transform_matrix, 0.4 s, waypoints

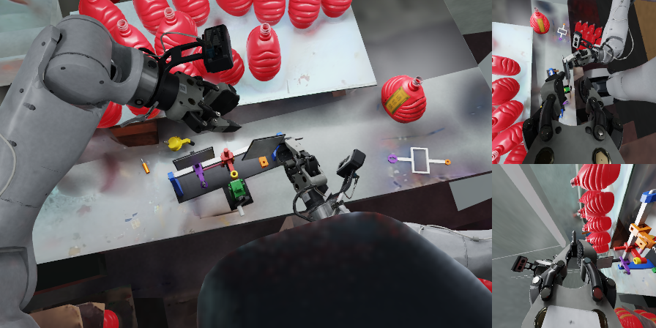R 432 -128 278, 98 18 0, -4 27 -96, 10. L 444 -15 443, -24 -75 -61, -96 12 23, 32. Camera 163 35 1042, 31 -8 -95, -26 -97 0
right matrix: 0.171 -0.043 0.984 0.432 -0.948 0.265 0.176 -0.128 -0.269 -0.963 0.005 0.278; gripper: 0.010
left matrix: 0.104 -0.965 -0.242 0.444 -0.648 0.119 -0.752 -0.015 0.754 0.235 -0.613 0.443; gripper: 0.032

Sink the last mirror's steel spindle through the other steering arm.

right matrix: 0.119 -0.003 0.993 0.435 -0.831 0.547 0.102 -0.111 -0.543 -0.837 0.063 0.290; gripper: 0.000
left matrix: -0.019 -0.998 -0.059 0.450 -0.790 0.052 -0.611 -0.034 0.613 0.035 -0.790 0.412; gripper: 0.033
